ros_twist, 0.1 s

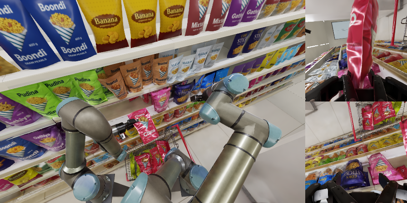R 373 -366 425, 48 0 -87, -1 100 0, 87. L 394 40 183, 44 -87 -21, 6 26 -96, 42. Camera -61 -57 972, 63 -3 -77, -7 -100 -2

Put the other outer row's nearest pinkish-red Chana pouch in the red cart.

right_twist: {linear: {x: 0.000, y: 0.000, z: 0.000}, angular: {x: 0.00, y: 0.00, z: 0.00}}
right_gripper: {position: 0.087}
left_twist: {linear: {x: -0.145, y: -0.026, z: 0.015}, angular: {x: -0.09, y: 0.44, z: -0.15}}
left_gripper: {position: 0.009}
